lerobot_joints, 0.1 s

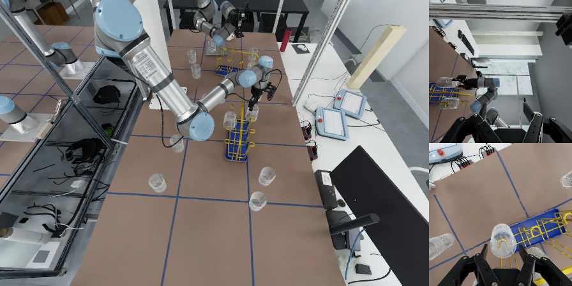R joints 54 -48 87 -99 124 72, 622 -252 182, 0 -1 -100, -47 -88 1, 80. L joints -48 -126 -98 -181 -103 -123, 526 38 519, 35 -94 0, 0 0 100, 88. Camera 403 -1122 1004, -2 57 -82, 100 5 1
{"right_j1.pos": 54.4, "right_j2.pos": -48.3, "right_j3.pos": 86.5, "right_j4.pos": -98.6, "right_j5.pos": 124.4, "right_j6.pos": 72.4, "right_grip.pos": 91, "left_j1.pos": -47.9, "left_j2.pos": -125.6, "left_j3.pos": -97.5, "left_j4.pos": -180.6, "left_j5.pos": -102.8, "left_j6.pos": -122.8, "left_grip.pos": 100}

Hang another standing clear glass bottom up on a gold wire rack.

{"right_j1.pos": 54.7, "right_j2.pos": -48.2, "right_j3.pos": 87.0, "right_j4.pos": -99.1, "right_j5.pos": 124.5, "right_j6.pos": 72.3, "right_grip.pos": 91, "left_j1.pos": -48.1, "left_j2.pos": -126.3, "left_j3.pos": -96.4, "left_j4.pos": -181.8, "left_j5.pos": -104.1, "left_j6.pos": -123.2, "left_grip.pos": 100}
